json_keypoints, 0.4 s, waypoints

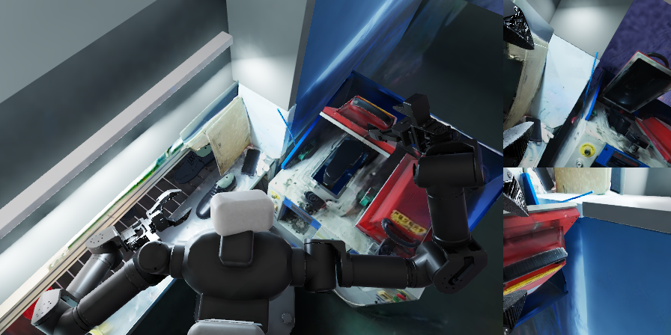R 474 -424 606, 79 29 -55, 51 -80 31, 92. L 271 234 285, 70 -71 -9, -41 -30 -86, 92. Camera -130 -47 1351, 46 3 -89, 6 -100 0
{"right": {"points": [379.9, -459.2, 671.8, 445.4, -379.5, 588.6, 502.9, -469.3, 623.6]}, "left": {"points": [187.0, 318.7, 295.7, 248.6, 217.3, 236.7, 294.2, 250.7, 333.9]}}

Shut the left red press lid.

{"right": {"points": [428.5, -551.8, 637.6, 469.4, -462.0, 549.1, 548.4, -533.9, 584.1]}, "left": {"points": [187.0, 318.7, 296.0, 248.5, 217.3, 236.8, 294.2, 250.6, 334.0]}}
